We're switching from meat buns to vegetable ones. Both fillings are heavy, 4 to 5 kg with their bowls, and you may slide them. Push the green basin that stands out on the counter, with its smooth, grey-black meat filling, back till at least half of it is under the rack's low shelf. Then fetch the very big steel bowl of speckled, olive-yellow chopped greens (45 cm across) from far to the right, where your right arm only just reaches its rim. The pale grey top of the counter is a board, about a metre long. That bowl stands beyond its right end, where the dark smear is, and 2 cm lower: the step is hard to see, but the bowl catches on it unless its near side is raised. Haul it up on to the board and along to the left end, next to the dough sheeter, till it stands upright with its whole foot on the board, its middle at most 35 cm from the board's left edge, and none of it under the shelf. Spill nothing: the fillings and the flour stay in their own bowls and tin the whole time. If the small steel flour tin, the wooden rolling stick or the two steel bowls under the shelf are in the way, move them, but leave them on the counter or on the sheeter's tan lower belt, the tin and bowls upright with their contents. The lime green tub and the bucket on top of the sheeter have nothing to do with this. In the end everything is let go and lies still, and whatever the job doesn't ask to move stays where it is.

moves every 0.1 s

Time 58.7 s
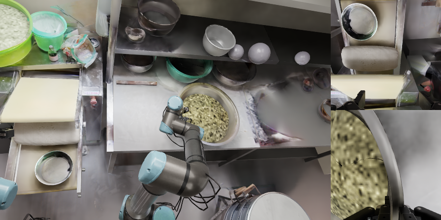C559 R597799415536588529410542485011 L390733338494588547401500488087

R479496499
R479496499
R479496498
R477496498
R476496498502501500490
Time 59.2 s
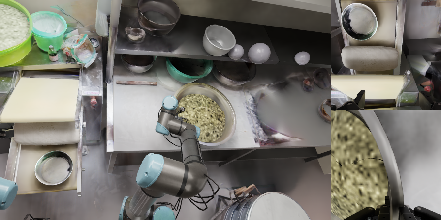C559 R590799414536588529410542485011 L390733338494588547401500488087

R475496498
R474496498
R479496498
R479496498
R479496498
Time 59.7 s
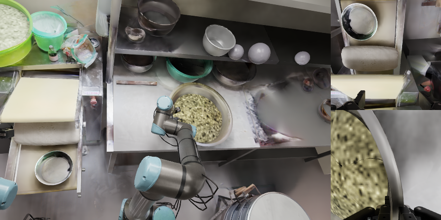C559 R584799413537588530410542486011 L390733338494588547401500488087

R477496498
R476496498
R475496498
R475496498
R479496498
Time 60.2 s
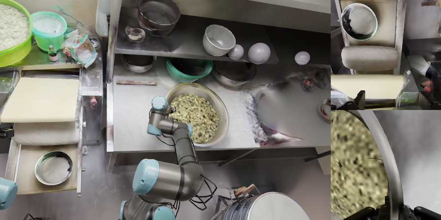C559 R577799412537588530410542486011 L390733338494588547401500488087

R479496498
R479496498
R477496498
R476496498
R475496498501500499490
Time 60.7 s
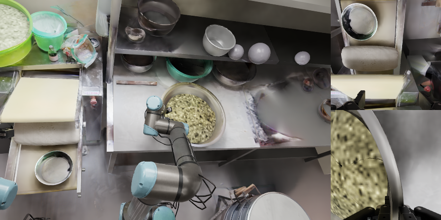C559 R570799411537588529410542486011 L390733338494588547401500488087

R474496498
R479496499
R479496500
R479496500
R500500500500500500490
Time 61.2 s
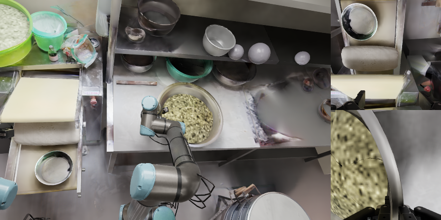C559 R566800410538588529411543486011 L390733338494588547401500488087

R500500500
R504499501
R505499501
R505499501
R504499501
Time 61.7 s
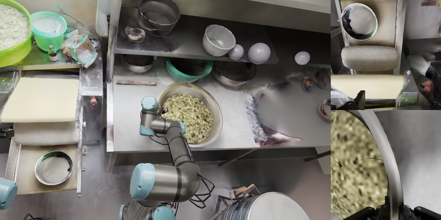C559 R565800410537588529411542486011 L390733338494588547401500488087

R503499500
R503499500
R502499500
R502499500
R502499500
R501496500
R501494500502500500490
R499492500
R498491500
R496489500
R494489501
R491489501
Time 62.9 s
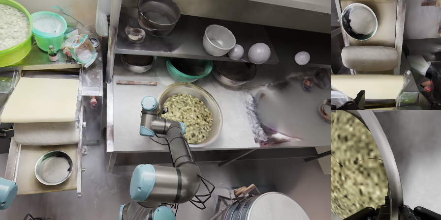C559 R565799410537588529411543486011 L390733338494588547401500488087

R490490501
R488491501
R487492501
R485493501
R483494501
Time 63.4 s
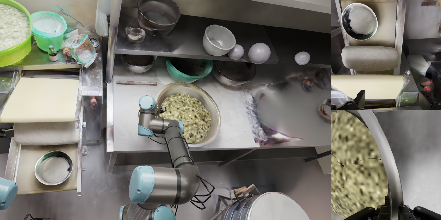C559 R562798410537588529411543486010 L390733338494588547401500488087

R481494501501500499490
R478494500
R482495501
R481496500
R480496500
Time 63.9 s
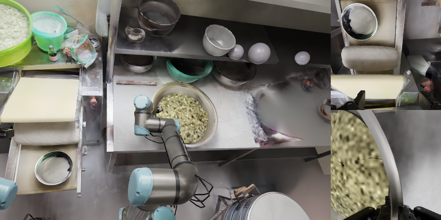C559 R556797409538588529411543486010 L390733338494588547401500488087

R484496500
R482496500
R481496500
R479496499
R482496500
